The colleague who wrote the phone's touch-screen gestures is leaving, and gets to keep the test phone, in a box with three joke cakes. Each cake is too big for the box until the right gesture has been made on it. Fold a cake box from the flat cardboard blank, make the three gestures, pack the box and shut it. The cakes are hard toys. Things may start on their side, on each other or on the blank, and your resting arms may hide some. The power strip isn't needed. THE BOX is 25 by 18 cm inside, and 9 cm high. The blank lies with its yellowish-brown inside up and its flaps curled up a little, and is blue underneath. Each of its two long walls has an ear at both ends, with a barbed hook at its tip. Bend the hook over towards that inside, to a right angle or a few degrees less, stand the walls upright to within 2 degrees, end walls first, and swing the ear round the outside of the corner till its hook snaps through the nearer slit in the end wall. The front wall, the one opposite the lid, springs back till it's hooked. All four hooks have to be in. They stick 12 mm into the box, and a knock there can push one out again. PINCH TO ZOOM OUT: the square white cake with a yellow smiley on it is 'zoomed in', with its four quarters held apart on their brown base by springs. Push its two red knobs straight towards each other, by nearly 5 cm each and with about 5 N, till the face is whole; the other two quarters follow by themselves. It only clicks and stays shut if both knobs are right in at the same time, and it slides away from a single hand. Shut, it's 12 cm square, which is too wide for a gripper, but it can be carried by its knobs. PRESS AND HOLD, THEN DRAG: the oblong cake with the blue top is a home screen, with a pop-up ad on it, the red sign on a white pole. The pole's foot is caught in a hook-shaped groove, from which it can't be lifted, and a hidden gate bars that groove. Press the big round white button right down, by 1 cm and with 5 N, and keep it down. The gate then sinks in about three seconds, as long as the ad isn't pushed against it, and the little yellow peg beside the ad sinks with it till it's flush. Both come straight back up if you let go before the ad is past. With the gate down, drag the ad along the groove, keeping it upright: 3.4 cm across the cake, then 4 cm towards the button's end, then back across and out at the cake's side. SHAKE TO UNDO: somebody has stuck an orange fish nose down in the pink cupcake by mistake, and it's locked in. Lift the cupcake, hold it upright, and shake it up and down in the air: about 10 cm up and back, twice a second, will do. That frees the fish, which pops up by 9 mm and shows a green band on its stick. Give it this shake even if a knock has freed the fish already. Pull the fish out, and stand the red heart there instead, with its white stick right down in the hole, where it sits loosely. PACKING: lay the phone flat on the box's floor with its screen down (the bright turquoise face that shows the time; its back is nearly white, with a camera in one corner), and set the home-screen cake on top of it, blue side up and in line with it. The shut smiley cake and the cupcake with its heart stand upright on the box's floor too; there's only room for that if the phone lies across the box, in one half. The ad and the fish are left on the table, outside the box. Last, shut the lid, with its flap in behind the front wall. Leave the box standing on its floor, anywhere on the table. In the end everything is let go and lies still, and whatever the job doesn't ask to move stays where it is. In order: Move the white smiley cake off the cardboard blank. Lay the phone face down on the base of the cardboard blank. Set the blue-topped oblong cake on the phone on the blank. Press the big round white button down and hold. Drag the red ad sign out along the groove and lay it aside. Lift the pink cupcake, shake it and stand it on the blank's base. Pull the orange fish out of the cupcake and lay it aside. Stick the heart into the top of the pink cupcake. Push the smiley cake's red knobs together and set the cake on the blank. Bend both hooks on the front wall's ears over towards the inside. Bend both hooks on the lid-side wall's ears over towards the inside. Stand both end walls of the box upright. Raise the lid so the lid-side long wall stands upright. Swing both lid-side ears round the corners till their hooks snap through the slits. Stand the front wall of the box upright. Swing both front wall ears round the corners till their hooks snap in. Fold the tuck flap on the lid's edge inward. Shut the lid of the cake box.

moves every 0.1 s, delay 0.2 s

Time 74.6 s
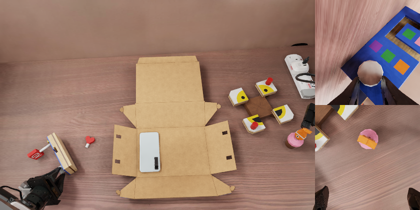C562 R608676317507599515590500455080 L411717302527552581464428559024

L505505496498501500477
L505505496
L505505497
L505505497
L505505496
L505505496
L505505496
L505505496
L505505496
L505505496
L505505496
L505505497
L505505496
L505505496
L505505496498501500519
L505505496498501500519
L505505497498501500516
L505500500
